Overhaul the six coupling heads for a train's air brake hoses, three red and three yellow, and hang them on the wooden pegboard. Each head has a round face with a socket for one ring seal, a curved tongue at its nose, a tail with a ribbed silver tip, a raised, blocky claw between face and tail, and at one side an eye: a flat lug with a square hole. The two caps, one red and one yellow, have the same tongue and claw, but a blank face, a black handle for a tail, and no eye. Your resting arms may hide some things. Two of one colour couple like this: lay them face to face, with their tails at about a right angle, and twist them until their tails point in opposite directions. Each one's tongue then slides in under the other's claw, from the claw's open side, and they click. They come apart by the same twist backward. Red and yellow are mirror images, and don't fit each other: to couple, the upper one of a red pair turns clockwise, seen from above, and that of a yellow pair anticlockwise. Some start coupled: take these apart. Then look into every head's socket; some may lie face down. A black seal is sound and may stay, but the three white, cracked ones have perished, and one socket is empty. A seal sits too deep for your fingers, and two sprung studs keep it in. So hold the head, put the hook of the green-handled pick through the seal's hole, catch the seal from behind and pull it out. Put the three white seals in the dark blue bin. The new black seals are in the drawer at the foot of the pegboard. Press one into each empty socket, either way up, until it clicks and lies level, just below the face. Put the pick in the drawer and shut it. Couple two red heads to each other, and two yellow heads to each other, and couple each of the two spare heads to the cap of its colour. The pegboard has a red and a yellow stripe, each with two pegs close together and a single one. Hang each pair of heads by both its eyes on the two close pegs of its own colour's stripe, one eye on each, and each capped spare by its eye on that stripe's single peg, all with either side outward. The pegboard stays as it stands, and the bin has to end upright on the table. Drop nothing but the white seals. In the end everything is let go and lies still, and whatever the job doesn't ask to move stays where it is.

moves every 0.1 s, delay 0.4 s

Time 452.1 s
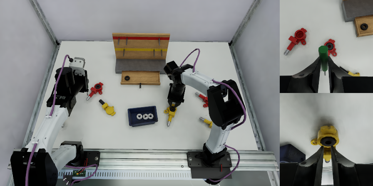C560 R542726360501600500596499471014 L435691382514547587599500484015

hold
R501501501
R501501502500501500500
R502503502500502500500
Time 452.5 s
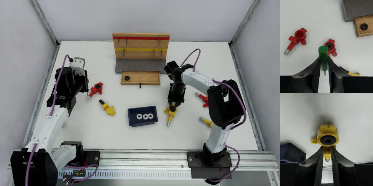C560 R543726360500600499596500470014 L435691382514547587599500484015

R503505503500503500500
R502507503
R501509502
R500510501
R500511500
R500513499
R501516498
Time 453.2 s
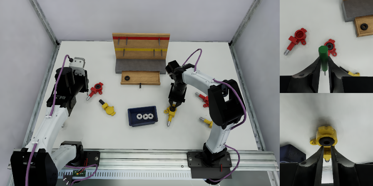C560 R544726360500600499595499468014 L435691382514547587599500484015

R501519496
R501520496
R501518497
R501518497
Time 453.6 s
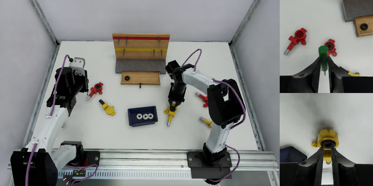C560 R543727361500600500595500468014 L435691382514547587599500484015

R501518497
R501517497
R501517497
R501517497
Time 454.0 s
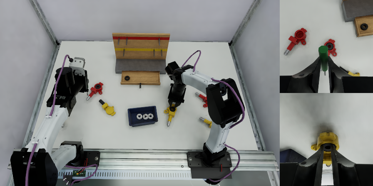C560 R543729361500600499595500468014 L435691382514547587599500484015

R501512497
R501507497
R501498497
R501490497
R501485497
R501480498
R500482499
R500486500
R500490499
R500490501
R499491502503500501500
R499491502503500501500
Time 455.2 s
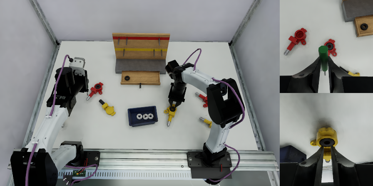C560 R543726361501600497595499468014 L435691382514547587599500484015

R499491502503500501500
R499494502
R499497501
hold
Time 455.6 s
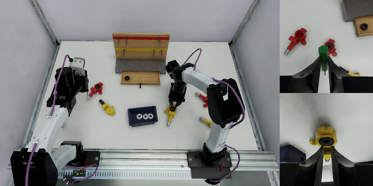C560 R544725360500600497595499468014 L435691382514547587599500484015

hold
hold
hold
hold
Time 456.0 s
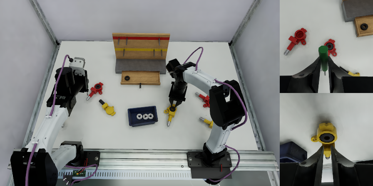C560 R543723360500600499595500467014 L435691382514547587599500484015

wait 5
R509498500500503499500 L507502502499502503490
R517494500500507499500 L513504503499504505490
R530488499500511500500 L521506506497507508490
R540482497500515500500 L527507509497510511490
R544480494500516499500 L528504511498511513490
R544482489498516499500 L528502512499511514490
R543486486496516499500 L527502511499511515490
R544488485495516499500 L528502512499511515490
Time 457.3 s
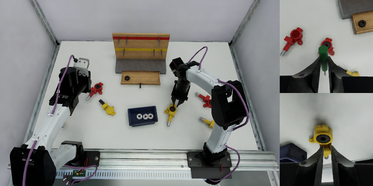C560 R550720363499600501591501459014 L441695382518551584597504477015

R544487485495517499500 L528504511498511515490
R543485485496516499500 L529505511497512515490
R541484487496515499500 L528506510497511515490
R535484490497512499500 L531507510497513517490
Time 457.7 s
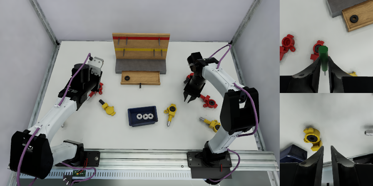C560 R563713363499600503582503442014 L451697385522555580592515464015

R529485494498510500500 L535509510496514518490
R519489495499506500500 L527507508497512516490
R510493495 L528508508496512516490
R503496496 L528509507496513518490
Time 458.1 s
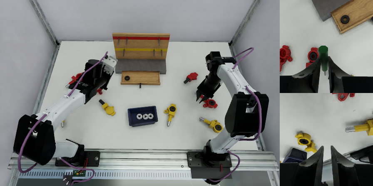C560 R576709361499600500569500428014 L461699389525561575584524452015

R501497497 L525507507497511515490
R501497498 L529510506496513516490
R501497499 L529512505495513518490
R501497499 L524508506496511516490
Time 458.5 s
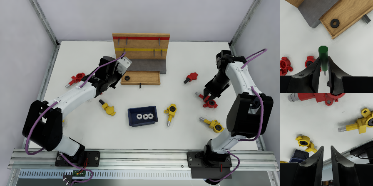C560 R581707360499600498564499423014 L472702392526567570573533441015

R501498499 L529510506495513517490
L527513504494514518490
L523510504495511516490
L527512503495513517490
